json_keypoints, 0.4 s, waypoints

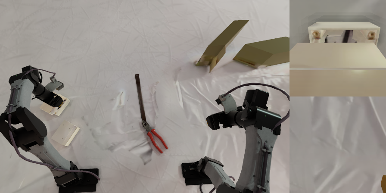R 215 -373 201, 31 9 -94, 25 -97 -1, 93. L 396 466 68, 0 1 -100, -50 -87 -1, 67. Camera 42 -28 886, 39 -2 -92, -6 -100 0
{"right": {"points": [177.6, -383.7, 314.5, 201.1, -318.2, 201.7, 229.7, -427.3, 200.7]}, "left": {"points": [395.2, 464.7, 187.9, 373.8, 427.8, 67.5, 417.6, 503.4, 68.2]}}

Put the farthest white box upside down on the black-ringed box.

{"right": {"points": [177.9, -383.8, 314.6, 201.0, -317.8, 201.7, 229.8, -427.8, 200.6]}, "left": {"points": [398.3, 459.8, 180.9, 379.5, 431.6, 61.1, 413.6, 488.8, 60.8]}}
